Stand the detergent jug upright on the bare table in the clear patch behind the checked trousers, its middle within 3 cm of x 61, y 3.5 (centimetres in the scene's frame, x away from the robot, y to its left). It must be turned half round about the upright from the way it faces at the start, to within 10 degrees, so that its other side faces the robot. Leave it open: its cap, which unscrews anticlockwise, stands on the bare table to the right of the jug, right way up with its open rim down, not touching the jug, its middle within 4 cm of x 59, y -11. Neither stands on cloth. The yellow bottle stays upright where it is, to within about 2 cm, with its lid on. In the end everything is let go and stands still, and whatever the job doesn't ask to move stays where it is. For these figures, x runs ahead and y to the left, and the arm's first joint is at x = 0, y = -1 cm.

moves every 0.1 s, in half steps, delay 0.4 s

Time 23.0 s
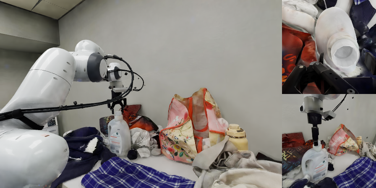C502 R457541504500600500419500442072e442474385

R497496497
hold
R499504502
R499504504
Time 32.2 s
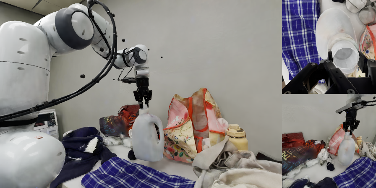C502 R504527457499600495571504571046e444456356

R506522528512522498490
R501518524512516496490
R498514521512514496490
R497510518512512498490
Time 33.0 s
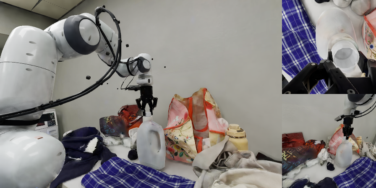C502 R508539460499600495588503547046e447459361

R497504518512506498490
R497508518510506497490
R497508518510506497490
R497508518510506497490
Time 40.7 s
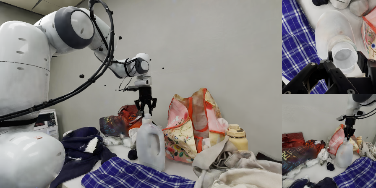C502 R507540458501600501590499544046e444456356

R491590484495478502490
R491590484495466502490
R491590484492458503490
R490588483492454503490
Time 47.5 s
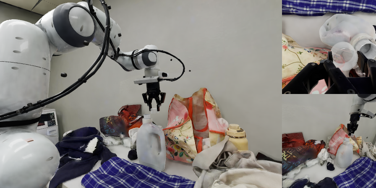C502 R519531449500600500417500555046e447455353

R548534440509484495490
R550552436508486497490
R544564438509488495490
R537572446509490495490
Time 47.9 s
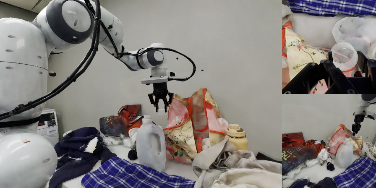C502 R527532441501600502413500549046e448455350

R523584460507492494490
R510590470507494494490
R505596478507496494490
R502600486507498494490
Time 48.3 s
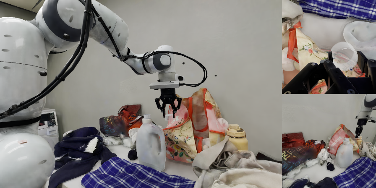C502 R535540432501600504410499543046e449454348

R503604488507498494490
R504604489507500494490
R504574491506500496490
R505572493506500496490
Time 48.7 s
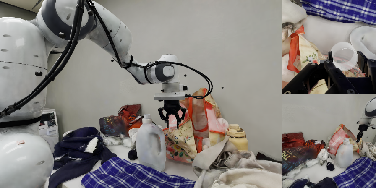C502 R537552428501600505409499541046e450455348

R508574497506500496490
R508588497507500494490
R506570496504498495490
R507576499504498495490
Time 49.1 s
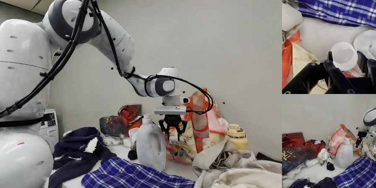C502 R537567427502600507409499540046e452456350

R508578501504498495490
R509588504504500495490
R507568503
R507574505
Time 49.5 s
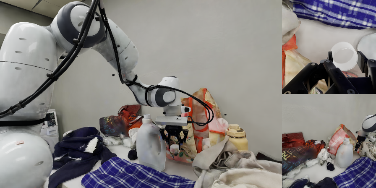C502 R538578426502600508409498540046e455458353

R508572507
R507572509504498495490
R508564507
R508556507
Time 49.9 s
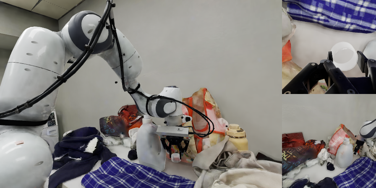C502 R538589426502600508409498541046e459461357

R508544507
R510536508
R509528510
R509524510
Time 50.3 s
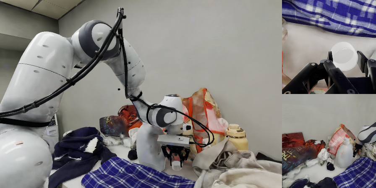C502 R539599427502600508409499541046e463465361

R509520510
R510520508
R510516508
R508514507
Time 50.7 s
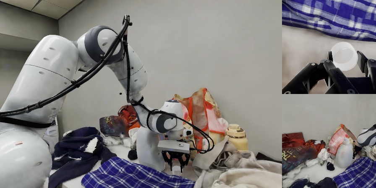C502 R539605427502600508409499541046e466468363

R508514507
R508510507
R508506507
R508506507
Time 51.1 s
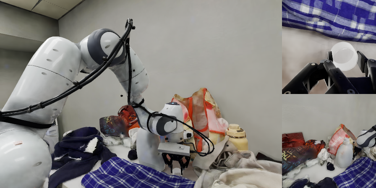C502 R539608427502600508409499541046e467469364

R508506507
R508506507
R506506507
R505506504
R503506503
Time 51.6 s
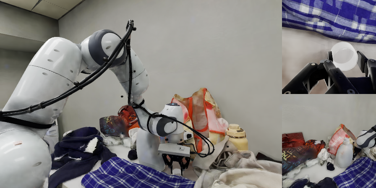C502 R539608427502600509409499540046e467470365

R503506503
R503506503
R503502503501500498514
R503498503501500498514
R503498503501500498514
R502494501501500498508
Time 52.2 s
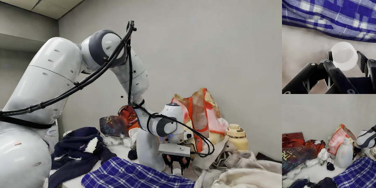C502 R539608428503600509408499540046e467470365

R498478499
R495460496
R490424492
R484388485
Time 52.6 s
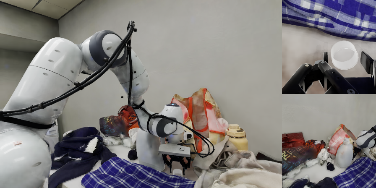C502 R540609428504599510408500540060e467470365

R476354475
R467334463
R467370459495500502500
R459374447493502501500
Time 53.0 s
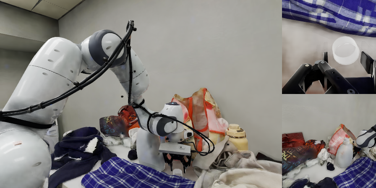C502 R541606429505599511408500540060e466469364

R452378437490502503500
R446372431490504503500
R441364427491504501500
R444380430491506501500
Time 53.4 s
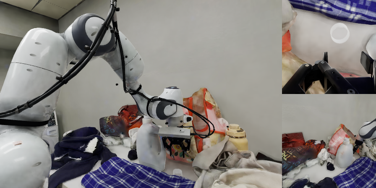C502 R541586430505599514408499539060e459461357

R445402433493506501500
R456440443493506501500
R465470453491506501500
R473490461491506501500
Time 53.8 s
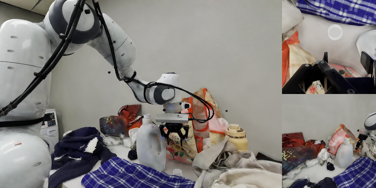C502 R538569426504599513407499538060e452456348

R477496467491506501500
R480496470491506501500
R481492471491506501500
R484490476494504500500
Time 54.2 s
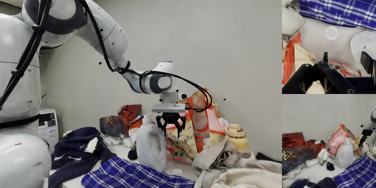C502 R534560422504599514407499538060e445452342

R485490483
R491492490
R495496496
hold
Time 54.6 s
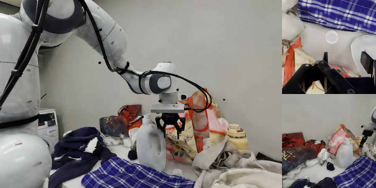C502 R533561419504599511408500539060e445452341

R501502503
R503504503
R503504503
R505502504
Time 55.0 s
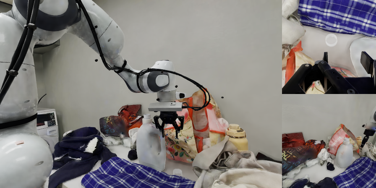C502 R531559418505599510408500540060e443451339

R505502504
R505502504
R505502504
R505502504
R505502504
R505502504
R505502504
R505500504
R505500504
R504500501
R502500501
hold
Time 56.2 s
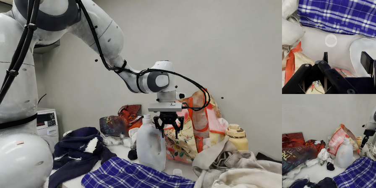C502 R531559417504599510408500540060e443451339

hold
hold
hold
hold
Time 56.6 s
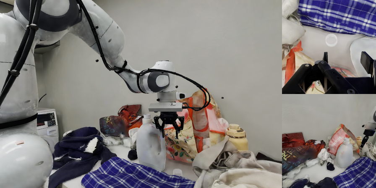C502 R531559418504599510408500540060e443451339

hold
hold
hold
hold
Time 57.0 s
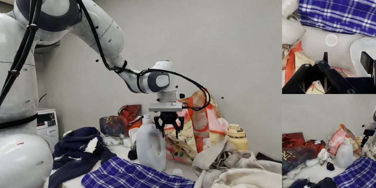C502 R531559418504599510408500540060e443451339

hold
hold
hold
hold
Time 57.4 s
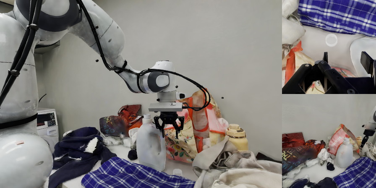C502 R531559418504599510408500540060e443451339

done
